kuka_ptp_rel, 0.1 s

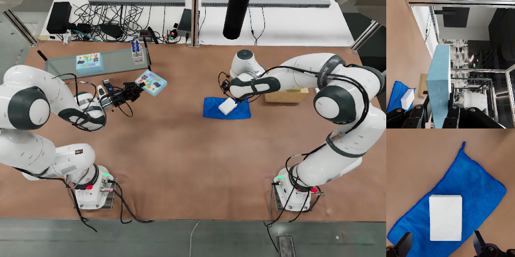R joints 22 16 12 -125 -6 141 85, 458 -213 113, -1 -1 -100, -72 -69 1, 88. L joints 15 -5 -22 -164 -127 101 71, 427 269 259, 51 -86 0, 4 2 100, 26. Camera -204 25 1159, 40 -2 -91, 1 -100 2

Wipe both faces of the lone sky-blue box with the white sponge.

L: PTP_REL {A1 -0.61, A2 0.37, A3 -0.54, A4 0.31, A5 -0.40, A6 0.03, A7 0.08}
L: GRIP(0.1)
